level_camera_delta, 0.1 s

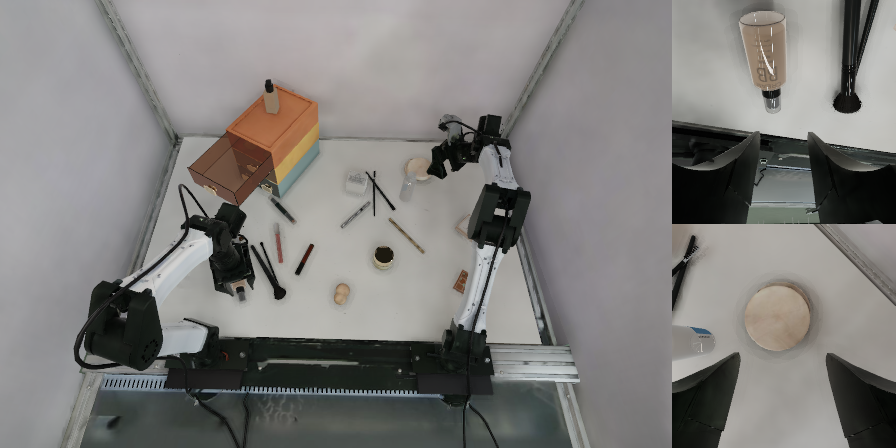R 336 900 774, -56 62 55, 70 0 71, 85. L -235 909 358, 5 100 4, 95 -6 32, 48. Camera 989, 1 86 52, 100 -1 0

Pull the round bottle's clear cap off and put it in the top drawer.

R500500500500500500501 L493512489495498506499
